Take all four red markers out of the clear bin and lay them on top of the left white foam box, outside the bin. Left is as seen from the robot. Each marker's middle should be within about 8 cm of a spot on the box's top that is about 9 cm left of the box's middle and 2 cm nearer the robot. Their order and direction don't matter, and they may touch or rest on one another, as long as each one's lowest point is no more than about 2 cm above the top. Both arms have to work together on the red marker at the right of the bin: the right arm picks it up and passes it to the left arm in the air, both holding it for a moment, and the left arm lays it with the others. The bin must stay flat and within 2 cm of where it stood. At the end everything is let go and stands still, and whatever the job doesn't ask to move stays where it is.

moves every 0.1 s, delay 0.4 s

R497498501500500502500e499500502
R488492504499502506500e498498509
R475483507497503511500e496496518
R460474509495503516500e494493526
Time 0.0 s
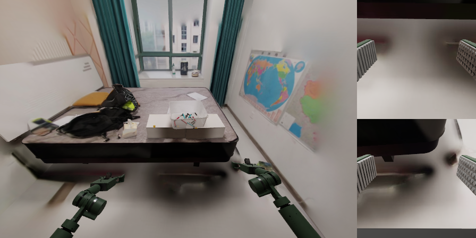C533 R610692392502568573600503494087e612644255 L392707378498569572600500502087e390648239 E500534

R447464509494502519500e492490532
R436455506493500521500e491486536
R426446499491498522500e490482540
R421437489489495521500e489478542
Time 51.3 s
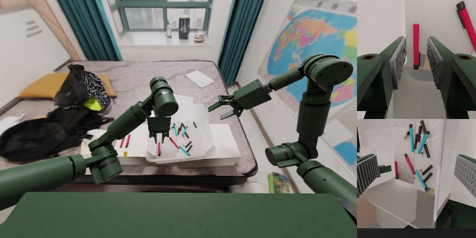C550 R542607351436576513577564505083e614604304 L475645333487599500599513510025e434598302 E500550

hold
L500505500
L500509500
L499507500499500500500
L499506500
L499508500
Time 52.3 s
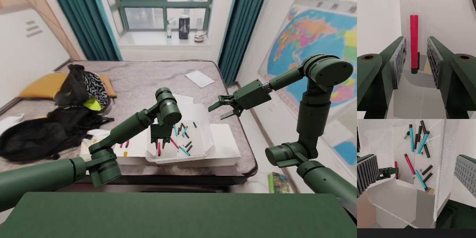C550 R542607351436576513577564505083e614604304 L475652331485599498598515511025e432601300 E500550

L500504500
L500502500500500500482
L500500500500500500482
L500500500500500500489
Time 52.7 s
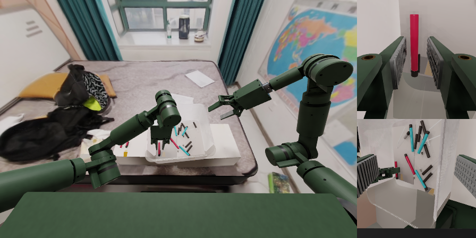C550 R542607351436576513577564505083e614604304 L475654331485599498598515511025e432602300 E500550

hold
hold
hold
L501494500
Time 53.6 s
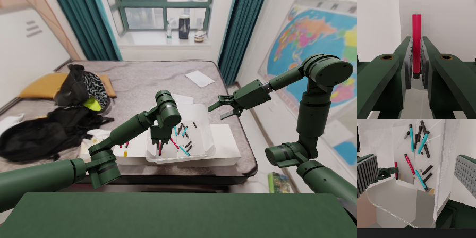C550 R542607351436576513577564505083e614604304 L475653331485599498598515511008e432602300 E500550

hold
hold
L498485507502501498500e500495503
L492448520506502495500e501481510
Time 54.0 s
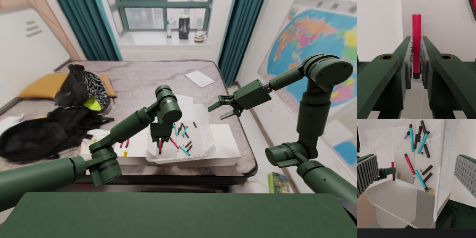C550 R542607351436576513577564505083e614604304 L475649331485599498598515511008e433599301 E500550

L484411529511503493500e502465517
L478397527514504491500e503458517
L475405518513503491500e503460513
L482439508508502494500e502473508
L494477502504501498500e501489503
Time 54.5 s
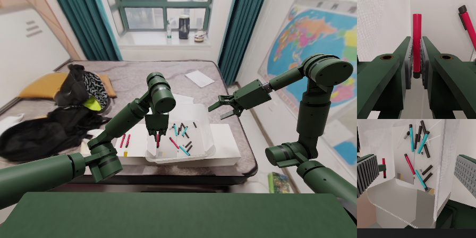C550 R542607351436576513577564505083e614604304 L472633337490599504599510509006e433595303 E500550

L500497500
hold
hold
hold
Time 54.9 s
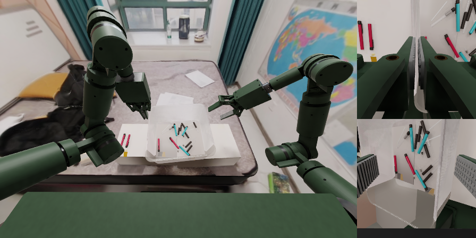C550 R542607351436576513577564505083e614604304 L464602343500598519600499506003e434581308 E500550

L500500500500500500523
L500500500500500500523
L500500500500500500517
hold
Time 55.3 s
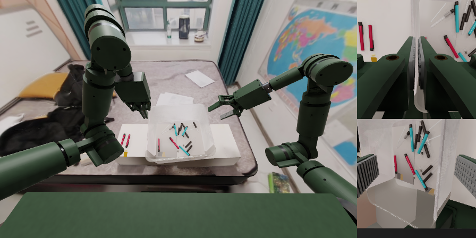C550 R542607351436576513577564505083e614604304 L464601343500598520600499506003e434581308 E500550

hold
hold
hold
hold
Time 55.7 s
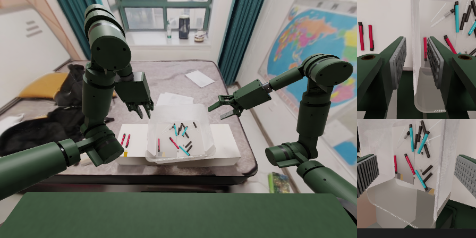C550 R542607351436576513577564505083e614604304 L464601343500598520600499506025e434581308 E500550

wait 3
L504508501498500501500e499502500
L515531501495499504500e496508500
L523560499492498507500e493516498
L522583493489497509500e492521497
L515592486488495509500e492522496
L506582483490494508500e493519496
L500554487493495506500e496511497
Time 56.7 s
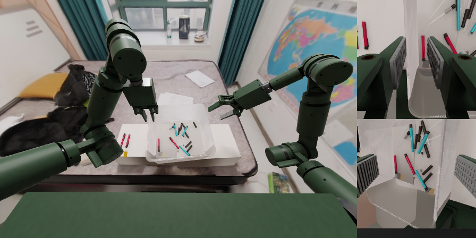C550 R542607351436576513577564505083e614604304 L469611343496599515600503507025e433583308 E500550

L498521495497498503500e499504499
L499503499
hold
hold
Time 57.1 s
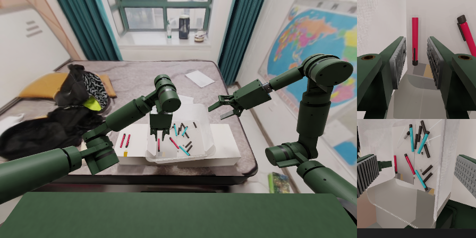C550 R542607351436576513577564505083e614604304 L475645338484599499598516513025e430591307 E500550

hold
L500505500
L499510500500501500500
L498508500
L499506500
L499508500e502510494
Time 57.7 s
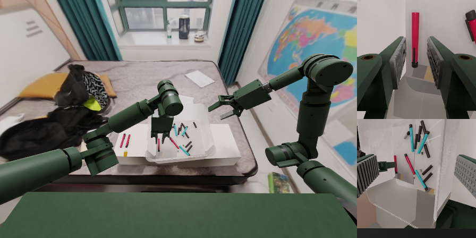C550 R542607351436576513577564505083e614604304 L474648337483598497598517513025e430592307 E500550

L498507500e502511493
L500506498
L500505499
L500504500
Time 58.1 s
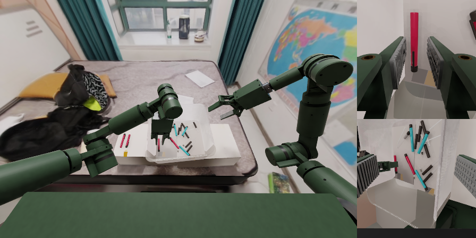C550 R542607351436576513577564505083e614604304 L474652337483598498598518513025e429594306 E500550

L499502500500501500489
L499501500500501500489
L500501500500500500485e503505496
L500501500500500500495e503504496
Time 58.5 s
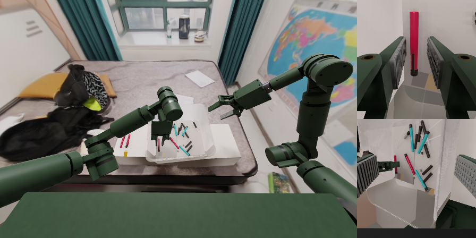C550 R542607351436576513577564505083e614604304 L473654337483598497598518513025e430597304 E500550

hold
hold
hold
hold
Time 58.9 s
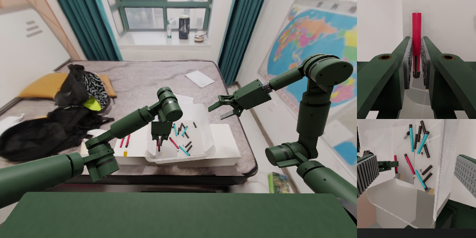C550 R542607351436576513577564505083e614604304 L473655337483598498598518512009e430597304 E500550

L501494500
L502488500
L503486501
L502487501
L501493501
hold
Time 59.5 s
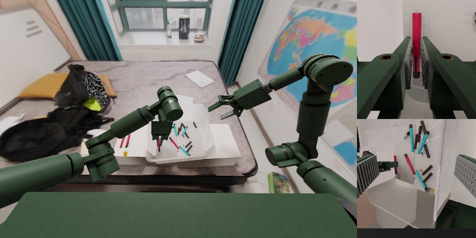C550 R542607351436576513577564505083e614604304 L473653337483598497598518512009e431597304 E500550

hold
hold
L499485505502501498500e499498501
L494449517506504494500e498486507
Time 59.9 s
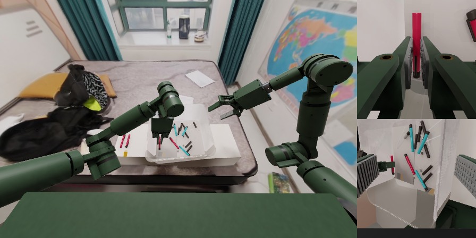C550 R542607351436576513577564505083e614604304 L474649337483598497598518512009e432594305 E500550

L486413526510506491500e497474513
L478397524513506489500e497467514
L476408516513505490500e498469511
L482443508509503494500e499480506
L493477503504501497500e500492502
